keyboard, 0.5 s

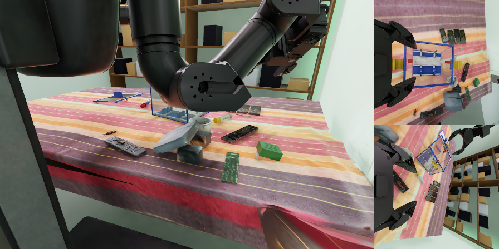R 254 99 692, -7 58 81, 100 3 6, 92. L -78 120 974, 31 92 -23, -57 -1 -82, 92. Camera 321, 0 38 93, 100 0 0

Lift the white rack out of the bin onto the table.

L> a9 r1 w13 i2 j3
